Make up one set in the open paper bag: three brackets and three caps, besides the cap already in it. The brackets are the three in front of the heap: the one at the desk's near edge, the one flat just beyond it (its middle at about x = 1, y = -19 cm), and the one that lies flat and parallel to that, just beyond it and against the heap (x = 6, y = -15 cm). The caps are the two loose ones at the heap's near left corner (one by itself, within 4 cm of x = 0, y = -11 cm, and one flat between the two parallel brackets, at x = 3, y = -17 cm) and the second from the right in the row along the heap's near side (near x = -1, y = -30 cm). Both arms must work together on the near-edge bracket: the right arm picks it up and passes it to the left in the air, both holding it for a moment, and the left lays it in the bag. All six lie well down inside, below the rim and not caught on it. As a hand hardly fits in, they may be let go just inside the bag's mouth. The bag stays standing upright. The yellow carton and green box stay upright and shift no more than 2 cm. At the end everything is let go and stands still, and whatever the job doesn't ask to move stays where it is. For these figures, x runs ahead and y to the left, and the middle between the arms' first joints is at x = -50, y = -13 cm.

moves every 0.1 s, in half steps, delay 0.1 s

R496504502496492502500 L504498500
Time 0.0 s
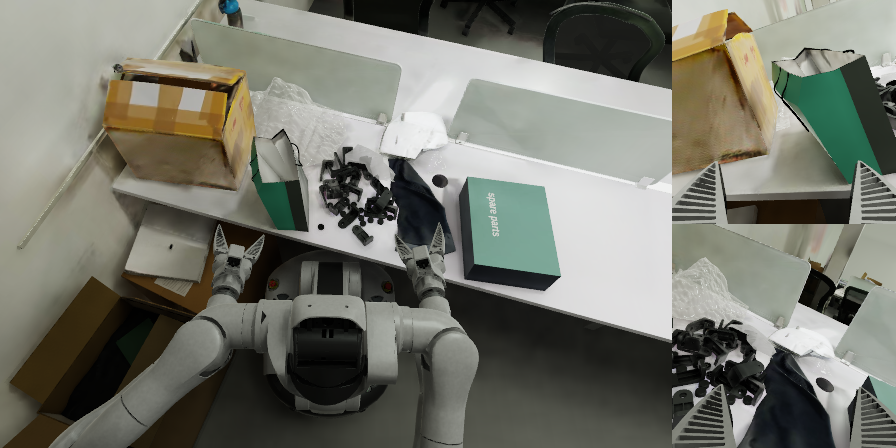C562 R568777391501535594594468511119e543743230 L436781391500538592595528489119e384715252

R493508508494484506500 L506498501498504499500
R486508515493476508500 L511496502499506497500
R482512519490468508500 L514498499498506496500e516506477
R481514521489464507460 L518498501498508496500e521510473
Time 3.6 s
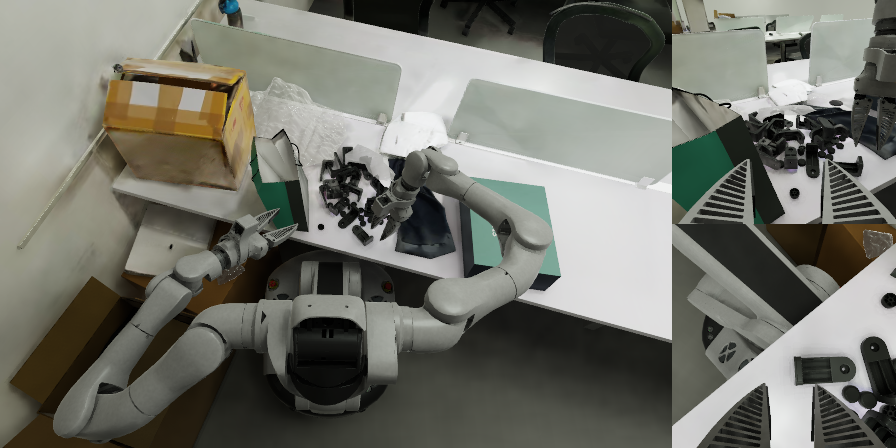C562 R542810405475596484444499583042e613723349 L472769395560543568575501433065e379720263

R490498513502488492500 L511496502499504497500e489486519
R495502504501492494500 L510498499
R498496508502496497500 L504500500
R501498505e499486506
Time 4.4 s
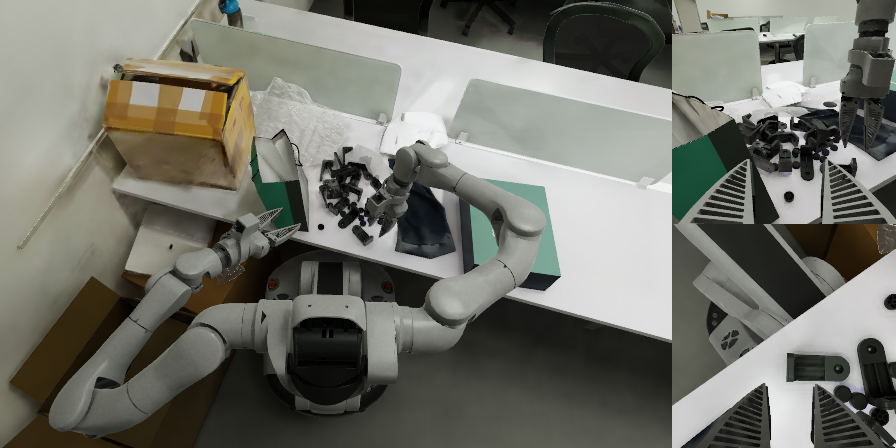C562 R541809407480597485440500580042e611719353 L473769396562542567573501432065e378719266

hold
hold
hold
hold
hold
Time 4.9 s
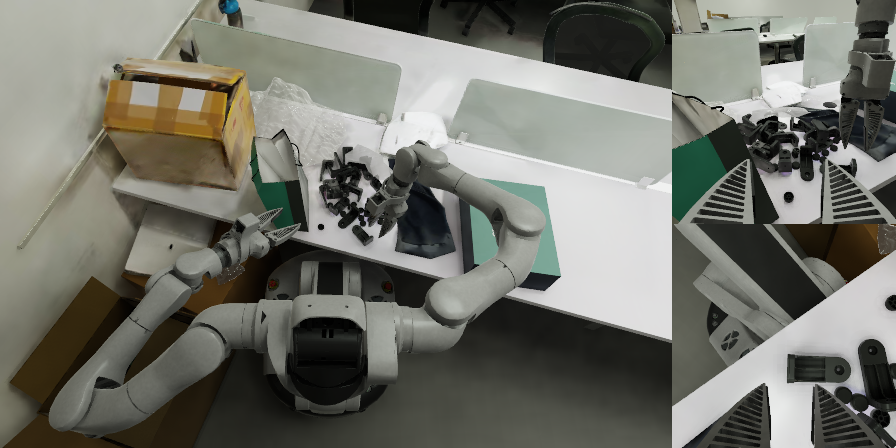C562 R541810407480597484439500580042e610720353 L473769396562542567573500432065e378719266

R487514490
R476524481
R481522482
R488524488e500482504
R492526493e500478507
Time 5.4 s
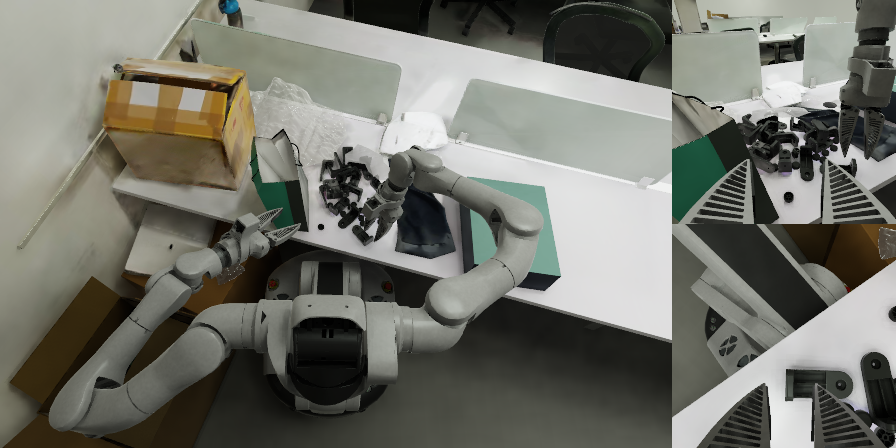C562 R537815403479596483439501579042e610720354 L473769396562542567573500432065e378719266

R491508504
R494506503
R498512496
R499514497e500482504
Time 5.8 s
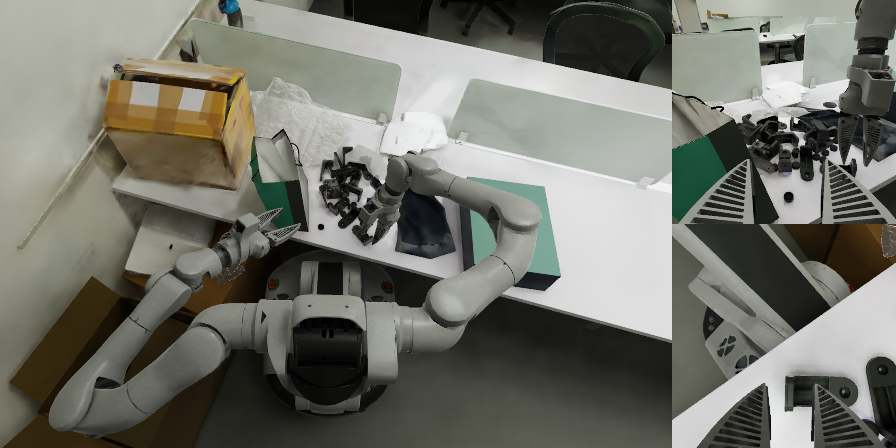C562 R535816403479597485439499579042e610717355 L473769396562542567573500432065e378719266

R500514496e499478506
R497502510
R497504505
R498510499
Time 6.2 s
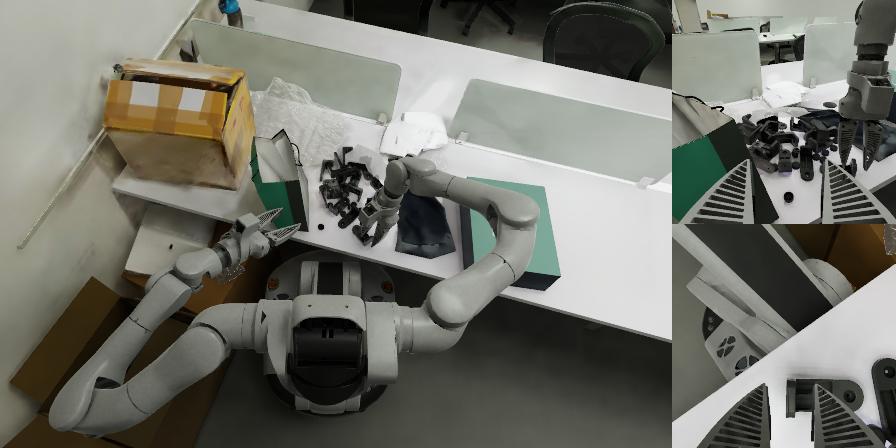C562 R535819403479597485440500580042e609715356 L473769396562542567573500432065e378719266

R499508497500502500460e500488504
R501506498500502500460e501488503
R499496506502500501479
R498496503500500500492
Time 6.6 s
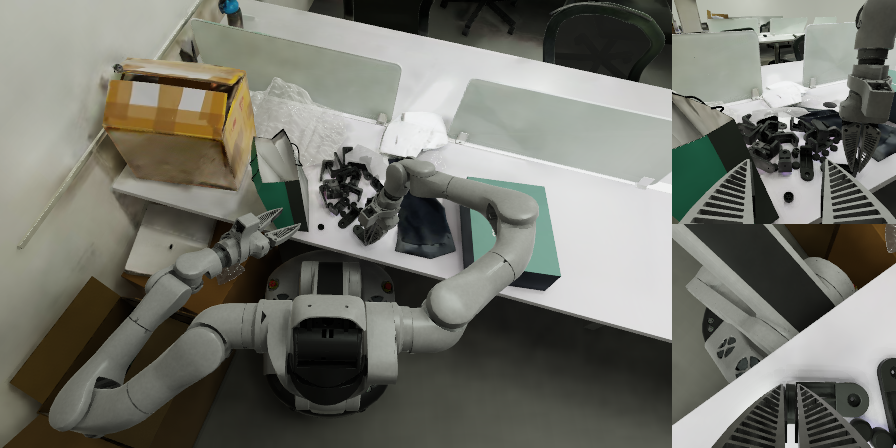C562 R535820402479597484440500580009e609714356 L473769396562542567573500432065e378719266

R499498502500500500492
R499498502500500500492
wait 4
R493470500498504499492 L503500502
R487442502497510501492 L506500501
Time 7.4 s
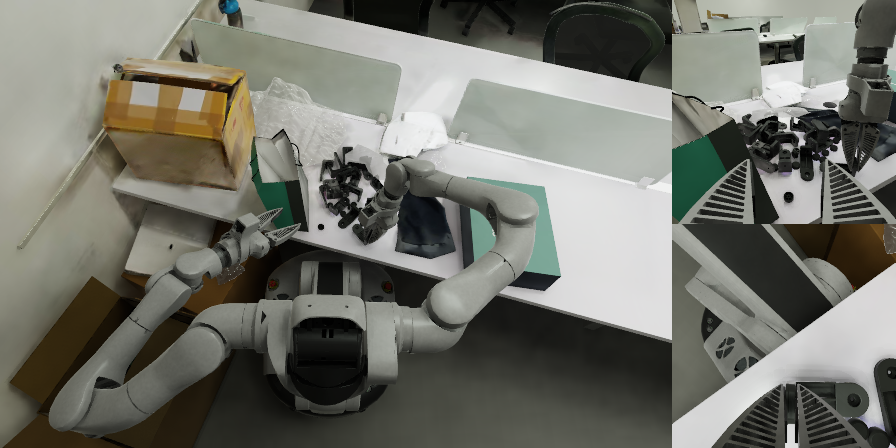C562 R535818402479596484441501581009e609714356 L474769396562542567573500432065e378719266

R490454506500508500492 L504498500
R484460507496518500492 L506498501
R471450506488530500492e487466518 L512498503
R468448511488536500492e482462522 L516500505
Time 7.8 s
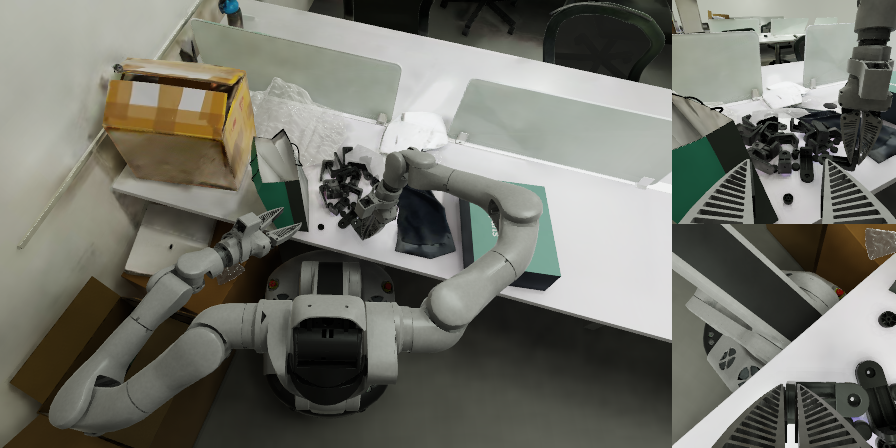C562 R530808402476595481452505588009e608710358 L475768396561542567574500432065e378719267

R473452519489536498492 L517500503
R474456517489538498492 L519498504
R474458517489538498492 L520498505e490492529
R475462515489536498492 L522498506e489490531
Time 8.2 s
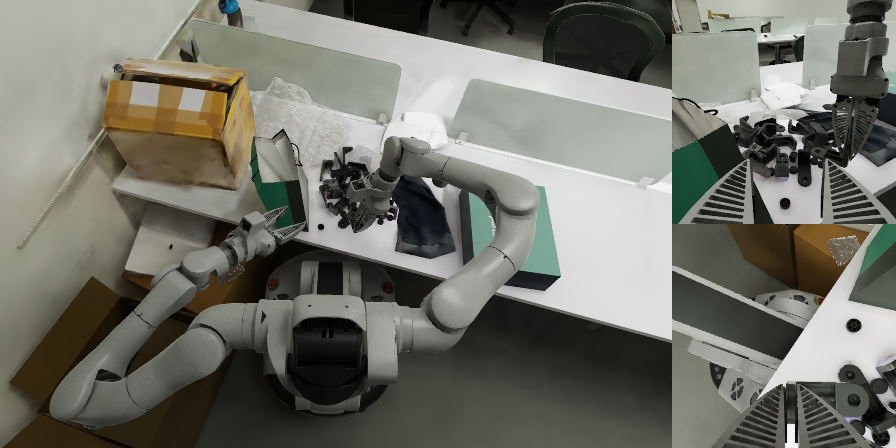C562 R524799404471594480477513596009e605705361 L478768398561542567574500433065e377719272

R475464515489536498492 L525500505
R476464514488538500492 L525498505
R478464515488538500492e483480513 L525494508
R478466515488538497492e480482514 L525494508
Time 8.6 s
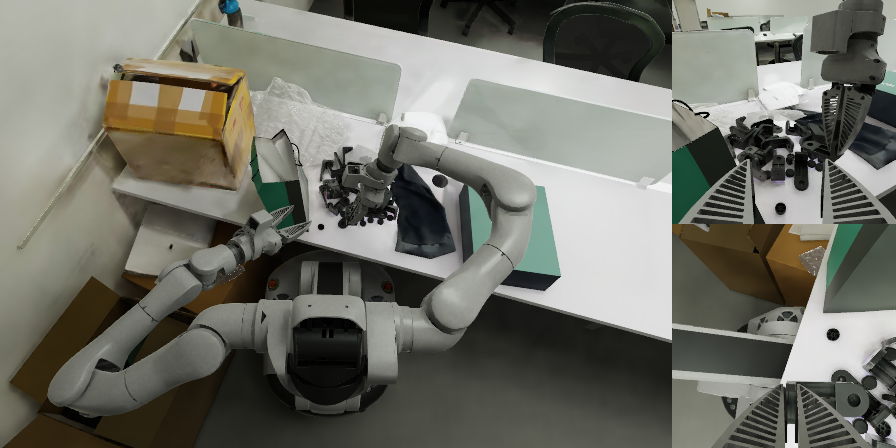C562 R518791406465592480499521598009e602703364 L482769398561542567574500433065e375718277

R478464517489536498492 L525494508
R478464515489536498492 L526494506
R480470511488538497492 L528494507
R478470510485536498492 L528494507
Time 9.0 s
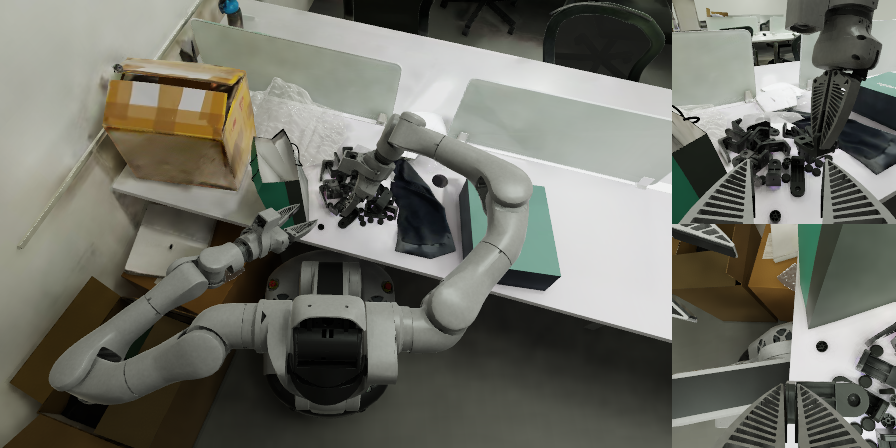C562 R512782410459590483528530591009e597701367 L487769400561543567574499433065e374718285

R479472508485536498492 L525492508
R479472508487538499492 L524494510
R481474505485536498492e482486511 L524494510
R483476506485536498492e487462506 L524494510
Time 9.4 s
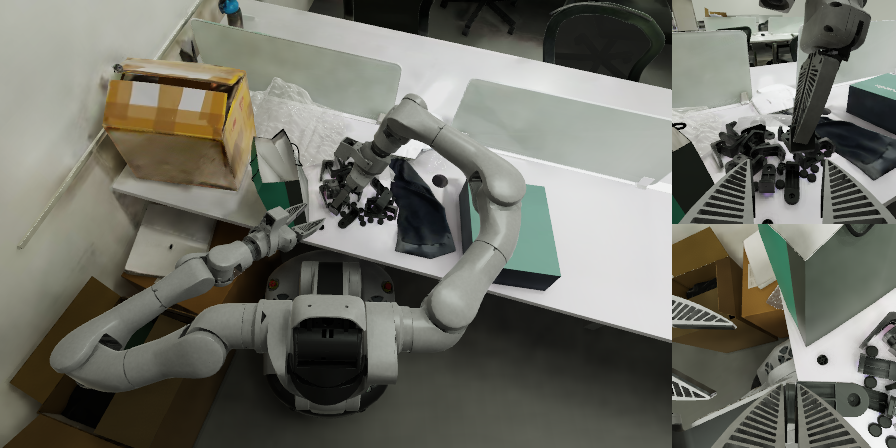C562 R506775410454587484550540577009e593700370 L492769401561542566574499432065e373716294

R481460521490536497492 L524494510
R491472520497522498492 L530502524
R504496509499506497492 L534512536e508474590
R506504501e505470496 L520500533e506498557
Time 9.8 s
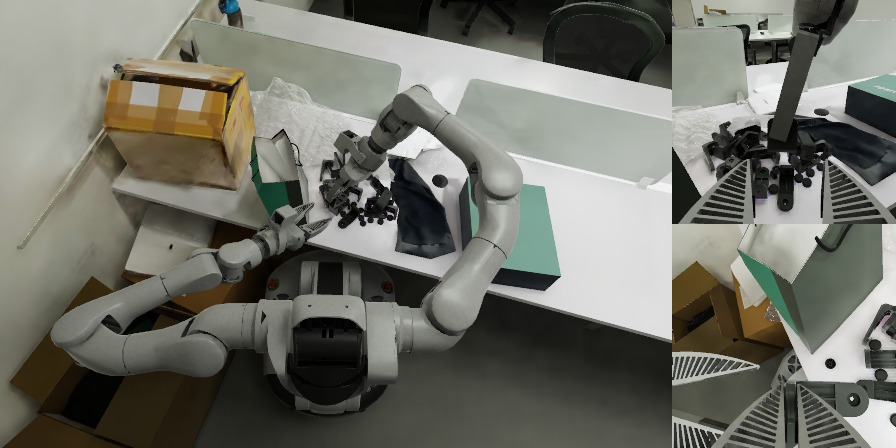C562 R503770413452587488561543566009e591695371 L498775402562544565573497432065e374712305

R505504499e506462494 L517478542509502501500
R499492509 L518494533
R497494505 L514480543510500503500e505560519
L514480536509500501500e508586502
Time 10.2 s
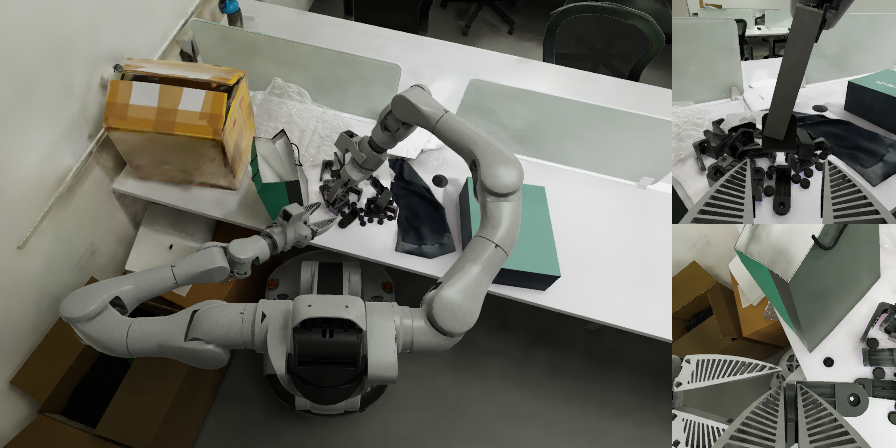C562 R503770413453587488561543566009e592690370 L502775408562544565573499432065e375715314

R504504498e504460493 L515488525
Re503454490 L513498514
R492482509 L508496514
R499496502 L506498513e510542499
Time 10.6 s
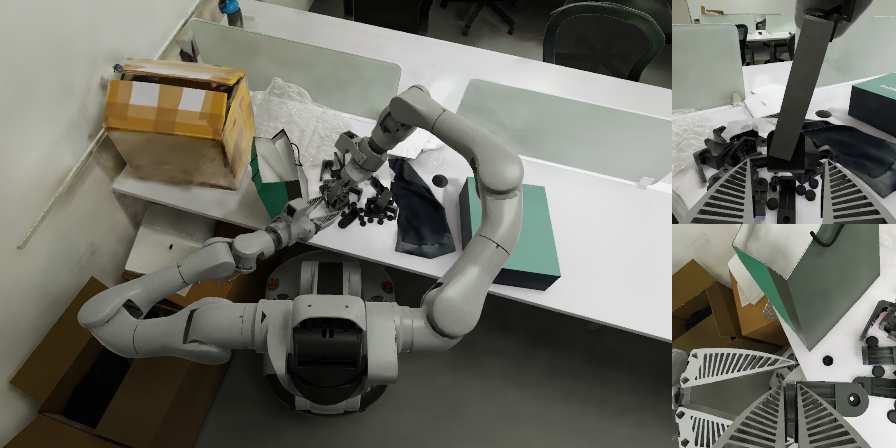C562 R503770413453587488561543566009e592687369 L504775411562542566573499432065e377726314

R504506498 L507500511e511544497
R504504498e501462491 L509502508
Re498458492 L507500508
R496490507 L505498507
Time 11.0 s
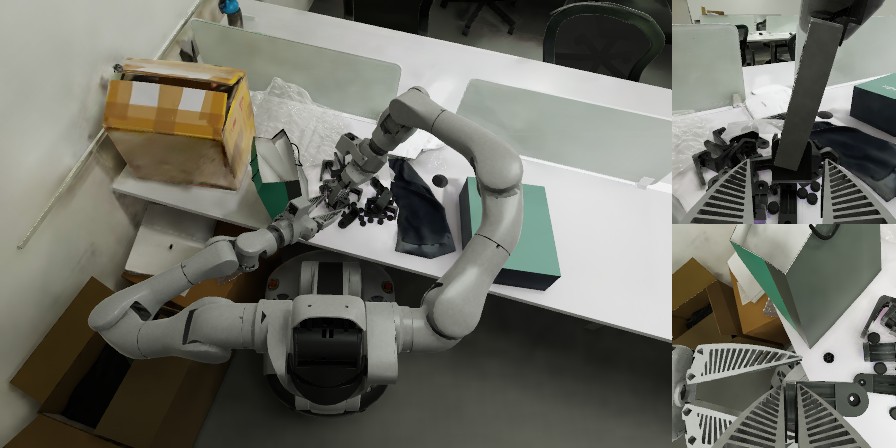C562 R503770413453587487562543566009e592684369 L505776413562542566573499432065e378731315

L502496504502500501460
R503506499 L501496503502500501460
R503504499 L499498502502500501460
L502496501502502501463
